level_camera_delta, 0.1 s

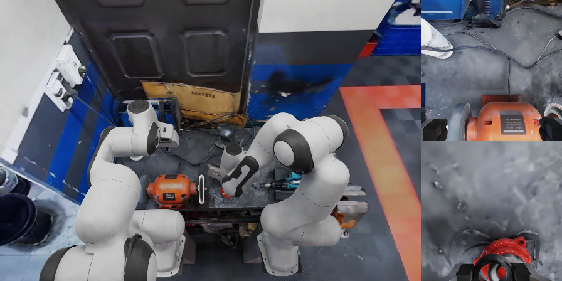R 53 1127 397, -8 98 -18, 92 1 -39, 31. L -248 862 463, -2 100 -1, 100 2 1, 78. Camera 1181, -2 87 50, 100 2 0

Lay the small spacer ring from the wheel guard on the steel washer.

R507510477503511497492
